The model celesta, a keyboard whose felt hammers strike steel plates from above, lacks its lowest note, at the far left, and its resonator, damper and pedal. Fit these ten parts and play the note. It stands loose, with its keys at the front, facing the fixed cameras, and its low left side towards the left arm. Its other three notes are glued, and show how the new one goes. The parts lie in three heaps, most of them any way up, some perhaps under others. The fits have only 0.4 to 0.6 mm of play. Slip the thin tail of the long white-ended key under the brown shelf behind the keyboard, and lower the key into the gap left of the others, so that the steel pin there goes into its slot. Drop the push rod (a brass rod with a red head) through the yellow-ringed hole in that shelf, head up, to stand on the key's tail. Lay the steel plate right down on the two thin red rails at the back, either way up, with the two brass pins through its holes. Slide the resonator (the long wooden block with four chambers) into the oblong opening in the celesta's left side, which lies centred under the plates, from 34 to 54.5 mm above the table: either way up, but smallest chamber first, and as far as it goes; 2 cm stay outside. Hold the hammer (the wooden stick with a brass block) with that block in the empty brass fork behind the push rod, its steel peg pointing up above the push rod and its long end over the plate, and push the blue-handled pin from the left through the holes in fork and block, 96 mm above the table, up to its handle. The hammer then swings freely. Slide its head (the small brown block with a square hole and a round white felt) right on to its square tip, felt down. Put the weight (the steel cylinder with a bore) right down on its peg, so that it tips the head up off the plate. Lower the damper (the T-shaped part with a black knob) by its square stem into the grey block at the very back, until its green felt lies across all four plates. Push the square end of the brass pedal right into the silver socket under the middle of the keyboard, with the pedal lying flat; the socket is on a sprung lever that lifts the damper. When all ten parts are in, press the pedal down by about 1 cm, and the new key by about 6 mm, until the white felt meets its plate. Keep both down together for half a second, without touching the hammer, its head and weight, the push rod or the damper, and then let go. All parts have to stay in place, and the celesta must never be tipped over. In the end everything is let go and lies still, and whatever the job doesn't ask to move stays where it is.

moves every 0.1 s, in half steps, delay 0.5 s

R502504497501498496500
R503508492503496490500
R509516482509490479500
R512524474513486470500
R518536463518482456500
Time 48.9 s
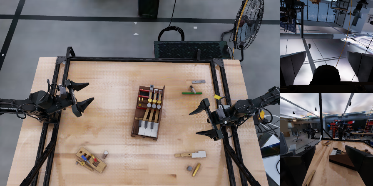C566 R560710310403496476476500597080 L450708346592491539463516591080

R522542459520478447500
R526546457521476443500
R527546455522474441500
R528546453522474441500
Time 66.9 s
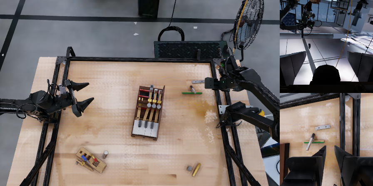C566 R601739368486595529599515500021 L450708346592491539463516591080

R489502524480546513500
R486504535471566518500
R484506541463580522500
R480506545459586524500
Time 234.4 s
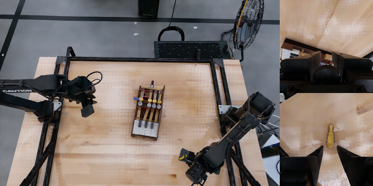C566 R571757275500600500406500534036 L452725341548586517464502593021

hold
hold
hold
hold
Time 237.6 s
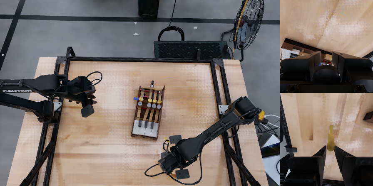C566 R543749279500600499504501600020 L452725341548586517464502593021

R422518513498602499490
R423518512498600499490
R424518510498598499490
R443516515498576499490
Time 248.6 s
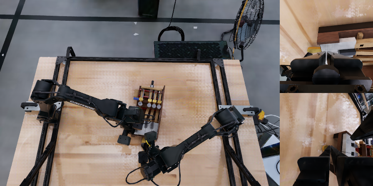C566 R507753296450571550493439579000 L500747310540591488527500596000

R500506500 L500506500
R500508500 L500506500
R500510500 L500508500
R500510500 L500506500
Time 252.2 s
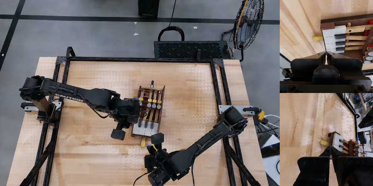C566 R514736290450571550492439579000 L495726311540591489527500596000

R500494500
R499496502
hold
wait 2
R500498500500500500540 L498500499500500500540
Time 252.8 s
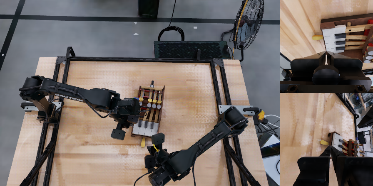C566 R514735290450571550493439579000 L495726311540591489527500596000

R500498500500500500540 L500500500500500500540
R500500500500500500540 L501500498500500500540
R500502500500500500540 L500502500500500500540
R500500500500500500538 L500502500500500500538
R500500500500500500525 L500500500500500500524
R500500500500500500509 L500500500500500500508
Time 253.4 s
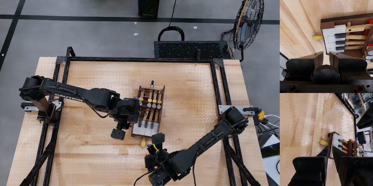C566 R514734290450570550493439579028 L495725311540591489527500596029

hold
hold
hold
hold
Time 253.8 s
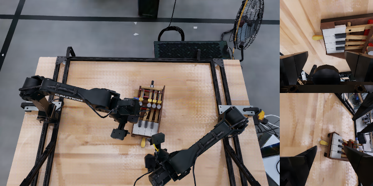C566 R514734290450570550493439579079 L495725311540591489527500596079

hold
hold
hold
hold
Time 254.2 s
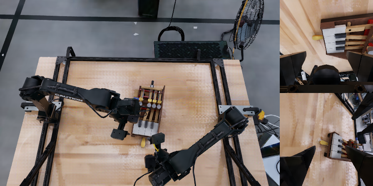C566 R514734290450570550493439579080 L495725311540591489527500596079

hold
hold
hold
hold
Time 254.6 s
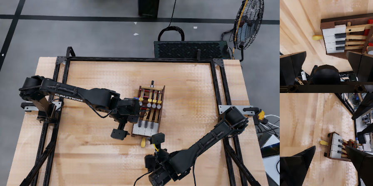C566 R514734290450570550493439579080 L495725311540591489527500596079

hold
hold
hold
hold
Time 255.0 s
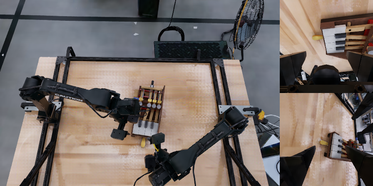C566 R514734290450570550493439579080 L495725311540591489527500596079

done
